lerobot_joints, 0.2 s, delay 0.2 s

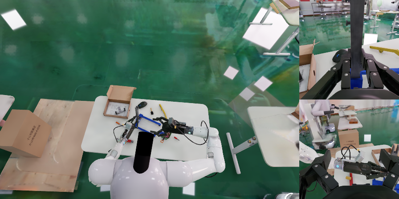R joints 63 -35 -16 74 -41 -86 11, 340 -49 401, 15 98 -10, 98 -16 -8, 95. L joints -34 74 28 -57 -6 38 81, 529 76 142, 91 -41 -5, -42 -91 0, 20. Camera -116 -36 1495, 52 0 -85, 3 -100 1
{"right_j1.pos": 63.0, "right_j2.pos": -35.1, "right_j3.pos": -16.0, "right_j4.pos": 74.2, "right_j5.pos": -40.7, "right_j6.pos": -85.9, "right_j7.pos": 10.6, "right_grip.pos": 100, "left_j1.pos": -34.4, "left_j2.pos": 73.6, "left_j3.pos": 27.5, "left_j4.pos": -56.5, "left_j5.pos": -6.4, "left_j6.pos": 38.0, "left_j7.pos": 80.6, "left_grip.pos": 21}

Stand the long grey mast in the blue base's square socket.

{"right_j1.pos": 63.0, "right_j2.pos": -35.1, "right_j3.pos": -16.0, "right_j4.pos": 74.2, "right_j5.pos": -40.7, "right_j6.pos": -85.9, "right_j7.pos": 10.6, "right_grip.pos": 100, "left_j1.pos": -36.2, "left_j2.pos": 73.6, "left_j3.pos": 31.2, "left_j4.pos": -51.6, "left_j5.pos": -11.0, "left_j6.pos": 41.6, "left_j7.pos": 82.9, "left_grip.pos": 9}
